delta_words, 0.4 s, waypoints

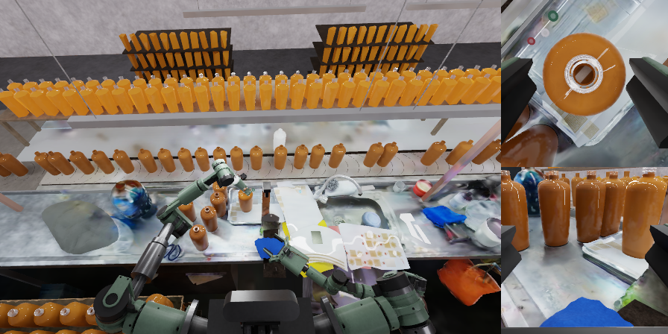R 63 1131 434, -78 4 63, 63 0 78, 75. L -60 1062 700, 27 93 25, 68 0 -73, 59. Camera 1276, -2 78 62, 100 2 0

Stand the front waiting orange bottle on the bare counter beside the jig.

R right 0 tipnear 1 close 1 L left 57 up 46 near 55 tipnear 3 cw 2 tipleft 4 open 1
